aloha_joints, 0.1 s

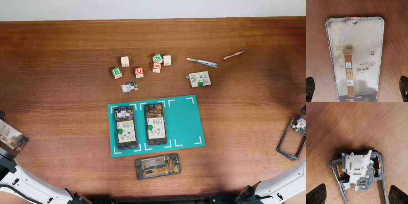R joints -47 118 88 -59 0 2, 270 -527 63, 0 0 -100, -74 -67 0, 66. L joints 50 125 99 -63 0 -7, 270 571 58, 0 0 -100, 84 -55 0, 88. Camera 37 46 907, 35 -3 -94, -3 -100 1
[0.868, 2.182, 1.721, -1.097, 0.008, -0.115, 0.95, -0.812, 2.055, 1.533, -1.038, -0.005, 0.031, 0.71]

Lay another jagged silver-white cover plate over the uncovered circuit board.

[0.869, 2.183, 1.715, -1.094, 0.010, -0.113, 0.96, -0.812, 2.063, 1.515, -1.016, -0.004, 0.032, 0.71]
